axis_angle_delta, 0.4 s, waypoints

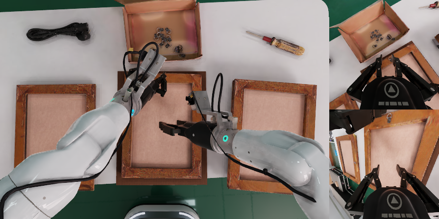R 458 -32 50, 15 49 -86, 9 -87 -49, 60. L 622 6 68, 50 -29 -82, -51 -86 -1, 35. Camera 447 -6 856, 7 -1 -100, 0 -100 1

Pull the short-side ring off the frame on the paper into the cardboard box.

right position: -0.3 -0.3 -0.5; rotation: -0.78 0.62 -0.05 0.7; gripper: 6.0
left position: -0.6 -0.5 -1.6; rotation: 0.15 0.93 -0.33 1.1; gripper: 3.6
